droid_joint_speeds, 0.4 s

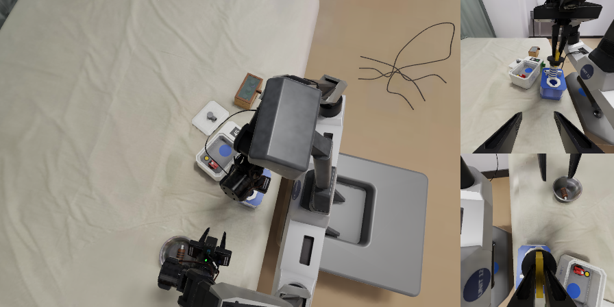R joints 68 126 -113 60 -14 -18, 196 58 230, 1 18 -98, 99 -11 -1, 8. L joints 1 90 -50 32 -45 90, 249 214 217, -1 -71 -70, -100 0 1, 44. Camera 207 206 1051, 7 -28 -96, -97 -26 0

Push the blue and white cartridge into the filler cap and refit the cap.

[0.02, 0.16, 0.02, 0.13, -0.11, 0.18, 1.00, 0.00, 0.02, -0.03, 0.05, 0.01, 0.01, 0.53]
